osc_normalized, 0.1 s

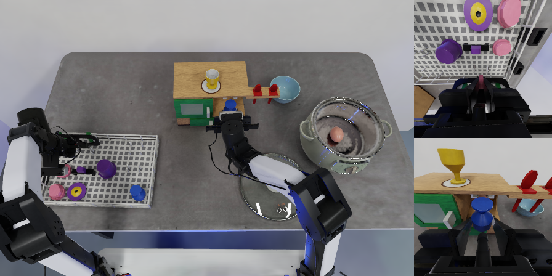R 499 -77 129, 94 4 -35, 4 -100 0, 44. L 371 437 111, 31 0 -95, 2 100 1, 9. Camera -4 8 915, 46 -1 -89, 0 -100 1

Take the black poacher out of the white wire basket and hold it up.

[0.000, 0.000, 0.000, 0.000, 0.000, 0.000, 1.00, -0.002, 0.003, 0.002, 0.000, 0.000, 0.000, 1.00]
